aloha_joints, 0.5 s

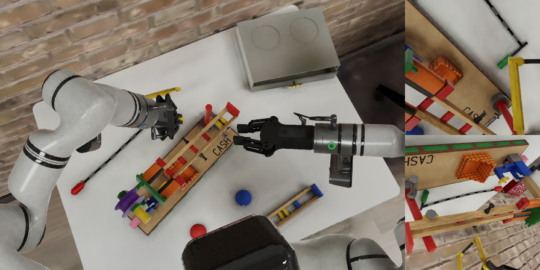R joints -20 75 -104 -114 -51 -44 -60, 278 -126 257, 49 81 -32, -68 59 45, 26. L joints -71 -96 104 76 106 92 -308, 368 -22 225, 7 -40 -92, 93 -30 20, 6. Camera 116 27 990, 25 -11 -96, -39 -92 0
[-1.246, -1.670, 1.818, 1.328, 1.848, 1.603, -5.384, 0.09, -0.340, 1.304, -1.810, -1.994, -0.887, -0.764, -1.047, 0.42]

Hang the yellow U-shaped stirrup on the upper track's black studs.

[-1.384, -1.742, 1.669, 1.332, 1.725, 1.624, -5.872, 0.00, -0.340, 1.304, -1.809, -1.994, -0.887, -0.764, -1.047, 0.44]
